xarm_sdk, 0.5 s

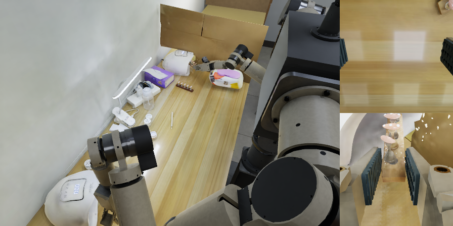R 437 -492 53, 67 -53 -52, -62 -79 0, 22. L 389 439 129, 0 -2 -100, 1 -100 2, 76. Camera 166 607 786, 27 -65 -71, -93 -38 0
right.set_servo_cartesian([436.6, -491.8, 52.8, -179.8, -58.4, -38.4])
right.set_gripper_position(242)
left.set_servo_cartesian([388.7, 438.8, 129.1, 178.9, -0.1, 0.7])
left.set_gripper_position(850)

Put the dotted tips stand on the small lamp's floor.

right.set_servo_cartesian([486.9, -513.3, 34.5, -180.8, -64.7, -24.1])
right.set_gripper_position(94)
